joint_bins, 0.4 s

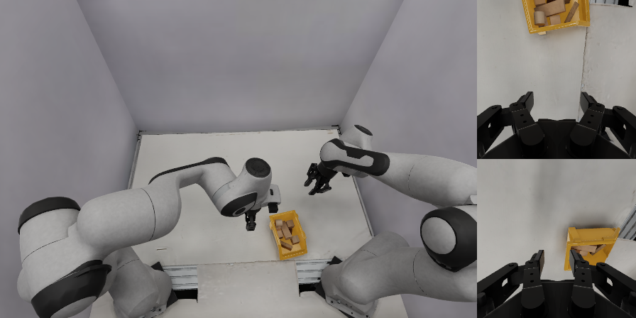R joints -13 -19 -34 -155 15 127 27, 344 -277 184, -19 38 -91, -97 -23 11, 37. L joints 9 -16 -13 -142 -5 123 -15, 197 -5 249, -4 4 -100, -100 -3 4, 67. Camera -151 49 1168, 55 -2 -84, -3 -100 1

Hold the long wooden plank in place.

127 133 124 130 133 128 122 110 132 152 119 141 127 136 65 185
